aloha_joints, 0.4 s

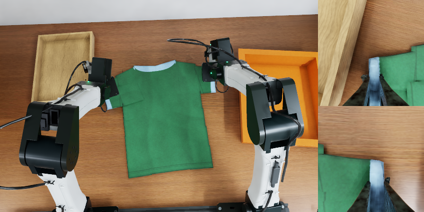R joints 8 126 79 -14 3 6, 498 -187 18, 49 1 -87, 2 -100 0, 11. L joints -9 114 64 -12 -13 -23, 440 218 25, 47 15 -87, 30 -95 0, 11. Camera 15 10 903, 37 1 -93, -3 -100 -2
[-0.164, 1.996, 1.108, -0.205, -0.223, -0.402, 0.11, 0.146, 2.200, 1.373, -0.241, 0.061, 0.101, 0.11]

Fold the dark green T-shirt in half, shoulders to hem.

[-0.204, 1.914, 1.016, -0.184, -0.247, -0.432, 0.00, 0.126, 2.115, 1.278, -0.193, 0.057, 0.090, 0.00]
